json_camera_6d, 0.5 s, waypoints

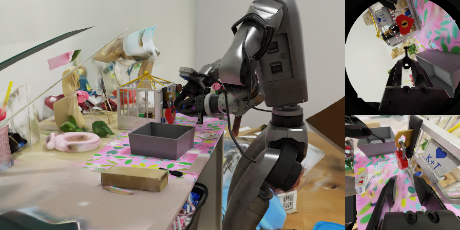R 25 -25 1343, -56 65 -51, -76 -17 62, 34. L 26 -19 1187, -79 7 61, -7 98 -20, 17. Camera 368, 0 -97 -24
{"right": {"position": [0.025, -0.025, 1.343], "rotation": [-0.324, -0.739, -0.591, -0.763, -0.165, 0.625], "gripper": 0.034}, "left": {"position": [0.026, -0.019, 1.187], "rotation": [0.607, 0.202, 0.769, -0.068, 0.977, -0.203], "gripper": 0.017}}

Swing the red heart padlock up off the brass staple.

{"right": {"position": [0.026, -0.023, 1.341], "rotation": [-0.331, -0.750, -0.573, -0.757, -0.151, 0.635], "gripper": 0.034}, "left": {"position": [0.026, -0.019, 1.186], "rotation": [0.607, 0.201, 0.769, -0.068, 0.977, -0.202], "gripper": 0.000}}
